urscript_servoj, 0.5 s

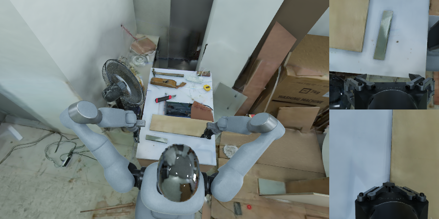R joints 49 56 -137 99 63 3 -25, 402 -225 18, 0 35 -94, 100 0 0, 0. L joints -71 -53 144 -121 -69 19 23, 334 243 100, 1 -14 -99, -100 -9 0, 101. Camera -104 45 1343, 48 3 -88, 9 -100 2
servoj([0.8581, 0.9780, -2.3975, 1.7243, 1.1073, 0.0510, -0.4341]) # right
rq_move(255) # right
servoj([-1.2424, -0.9209, 2.5188, -2.1064, -1.2130, 0.3341, 0.4021]) # left
rq_move(2) # left

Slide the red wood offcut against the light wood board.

servoj([1.0258, 0.8965, -2.4708, 1.8185, 1.0581, 0.0388, -0.4950]) # right
rq_move(185) # right
rq_move(1) # left
